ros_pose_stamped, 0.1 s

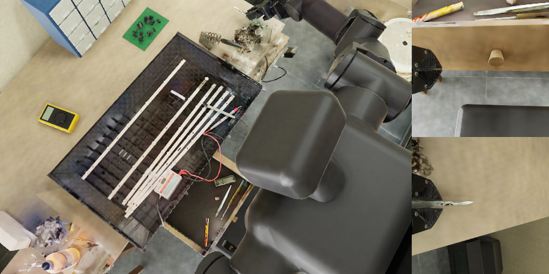R 434 -626 61, 58 -7 -81, -13 -99 -1, 10. L -3 193 -91, 58 1 -82, -82 0 -58, 0. Camera 125 142 1173, 14 -20 -97, -82 -57 0
right_pose: {position: {x: 0.4339, y: -0.6264, z: 0.0607}, orientation: {x: 0.950, y: -0.062, z: 0.305, w: 0.014}}
right_gripper: {position: 0.0101}
left_pose: {position: {x: -0.0032, y: 0.1927, z: -0.0908}, orientation: {x: -0.676, y: 0.672, z: -0.211, w: 0.216}}
left_gripper: {position: 0.0000}

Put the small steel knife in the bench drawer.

right_pose: {position: {x: 0.4366, y: -0.6285, z: 0.0687}, orientation: {x: 0.949, y: -0.059, z: 0.310, w: 0.017}}
right_gripper: {position: 0.0000}
left_pose: {position: {x: -0.0032, y: 0.1929, z: -0.0909}, orientation: {x: -0.676, y: 0.672, z: -0.212, w: 0.215}}
